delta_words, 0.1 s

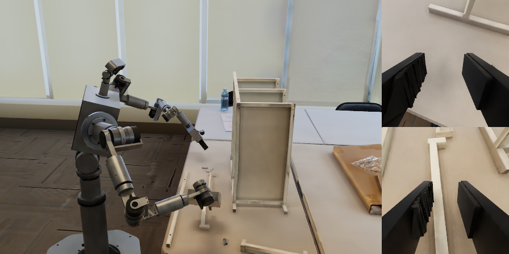R 70 940 1526, 12 74 67, 98 1 -19, 30. L 79 902 2146, 56 81 15, 25 0 -97, 45. Base. Head -20 45. Camera 996, 0 34 94, 100 0 0

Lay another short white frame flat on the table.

R right 21 up 15 near 27 cw 13 close 1 L right 0 open 1
